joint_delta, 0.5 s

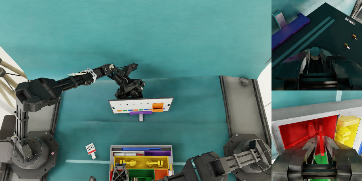R joints 18 54 -40 -24 85 20, -78 73 35, 44 -1 -90, 90 2 44, 11. L joints 44 30 0 -59 63 -5, 225 0 107, -45 -64 -62, 1 -70 71, 17. Camera -147 -4 1031, 42 3 -91, 2 -100 -2

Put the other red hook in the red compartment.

R500500500500500500515 L500501501508499498483
